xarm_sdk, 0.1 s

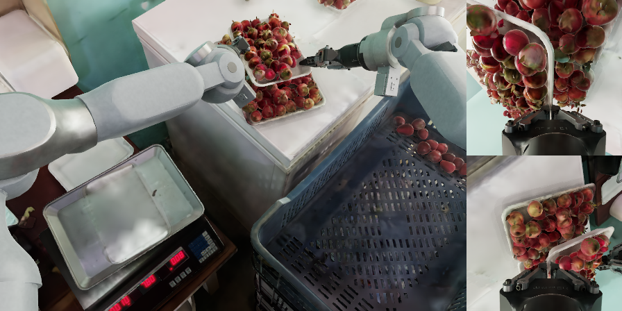R 786 -55 287, 36 64 -67, -38 76 52, 5. L 822 111 289, 82 -3 -57, -37 73 -58, 4. Camera 153 26 979, 46 7 -88, 14 -99 0
right.set_servo_cartesian([785.9, -55.5, 287.4, 142.3, 31.6, -175.3])
right.set_gripper_position(46)
left.set_servo_cartesian([822.0, 111.4, 289.3, -134.5, 36.1, -122.3])
left.set_gripper_position(31)

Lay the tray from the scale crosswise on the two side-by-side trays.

right.set_servo_cartesian([791.5, -60.1, 285.4, 142.4, 31.6, -175.5])
right.set_gripper_position(22)
left.set_servo_cartesian([827.3, 109.9, 287.1, -134.5, 36.0, -122.3])
left.set_gripper_position(11)
